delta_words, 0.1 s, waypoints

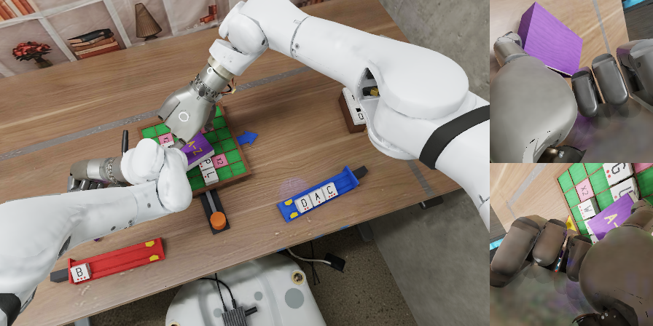R -135 663 400, -30 87 40, 80 0 60, 92, tips -77 -113 230, -74 -223 229, -30 -138 133, -6 -138 135, 8 -150 123. L -352 738 228, -44 52 -73, -86 0 51, 82, tips -77 119 221, -81 221 220, -35 150 122, -17 156 123, 5 158 114. Camera 783, 0 90 44, 100 0 0

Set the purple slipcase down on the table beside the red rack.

R near 1 tipaway 0 open 3t500499500i500500500 L down 7 near 4 tipaway 0 close 6i500500500
